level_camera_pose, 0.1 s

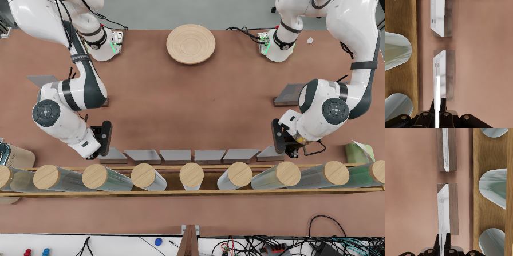R -380 835 222, -1 100 -2, 1 -2 -100, 7. L 379 843 232, 1 100 0, -4 0 100, 7. Camera 1046, 0 94 35, 100 0 0
R405709305499600498501498400007 L595711308501600500496500600007

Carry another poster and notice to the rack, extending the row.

R406714303500600500501500400000 L592713306500600500499500600000
